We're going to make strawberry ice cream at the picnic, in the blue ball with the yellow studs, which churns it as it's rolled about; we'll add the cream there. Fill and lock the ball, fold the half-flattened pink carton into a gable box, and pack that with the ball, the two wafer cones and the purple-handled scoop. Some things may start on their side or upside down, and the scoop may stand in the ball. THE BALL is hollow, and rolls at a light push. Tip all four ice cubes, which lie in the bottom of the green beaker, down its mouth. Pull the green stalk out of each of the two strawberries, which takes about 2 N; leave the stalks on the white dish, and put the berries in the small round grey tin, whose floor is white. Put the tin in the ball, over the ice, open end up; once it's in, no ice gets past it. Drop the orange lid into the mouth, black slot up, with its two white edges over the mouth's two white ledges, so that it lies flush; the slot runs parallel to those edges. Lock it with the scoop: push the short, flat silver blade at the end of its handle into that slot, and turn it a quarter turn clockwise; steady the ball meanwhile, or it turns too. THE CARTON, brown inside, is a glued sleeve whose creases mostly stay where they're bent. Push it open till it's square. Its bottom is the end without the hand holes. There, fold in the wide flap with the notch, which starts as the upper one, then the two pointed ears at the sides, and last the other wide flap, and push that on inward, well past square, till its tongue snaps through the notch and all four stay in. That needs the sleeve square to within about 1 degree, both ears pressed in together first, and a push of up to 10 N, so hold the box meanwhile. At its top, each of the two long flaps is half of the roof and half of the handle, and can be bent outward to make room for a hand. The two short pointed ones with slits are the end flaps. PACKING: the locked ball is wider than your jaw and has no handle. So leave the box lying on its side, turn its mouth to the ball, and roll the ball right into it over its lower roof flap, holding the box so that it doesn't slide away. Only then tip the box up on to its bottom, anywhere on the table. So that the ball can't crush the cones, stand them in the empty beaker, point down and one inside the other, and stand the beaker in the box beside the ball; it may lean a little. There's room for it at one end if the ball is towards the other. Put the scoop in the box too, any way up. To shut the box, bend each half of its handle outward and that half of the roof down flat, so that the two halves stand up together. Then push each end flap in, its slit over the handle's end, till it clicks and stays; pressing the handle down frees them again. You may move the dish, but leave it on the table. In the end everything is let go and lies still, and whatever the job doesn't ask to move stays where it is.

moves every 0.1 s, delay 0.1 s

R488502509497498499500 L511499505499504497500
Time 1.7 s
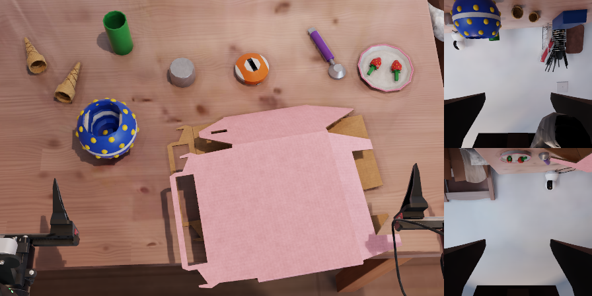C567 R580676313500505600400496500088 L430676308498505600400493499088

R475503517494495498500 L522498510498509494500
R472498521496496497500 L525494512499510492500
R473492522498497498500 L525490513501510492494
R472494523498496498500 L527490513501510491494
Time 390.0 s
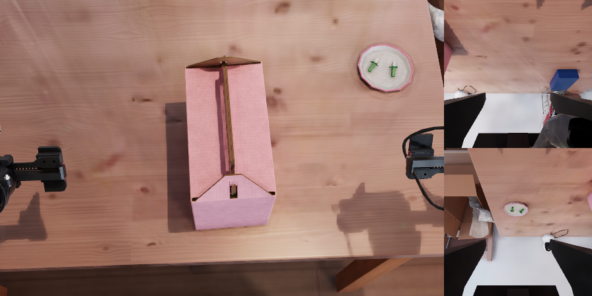C567 R579669321500571571400502498087 L430670316499571570400500498087

hold
hold
hold
hold
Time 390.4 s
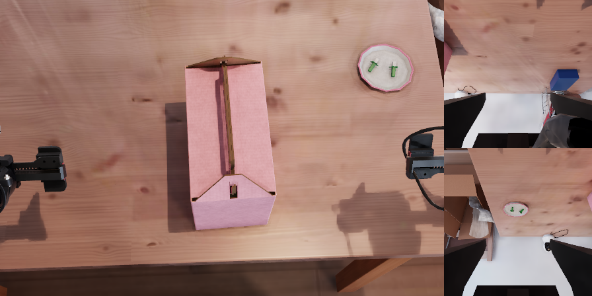C567 R579669321500571571400502498087 L430670316499571570400500498087

done
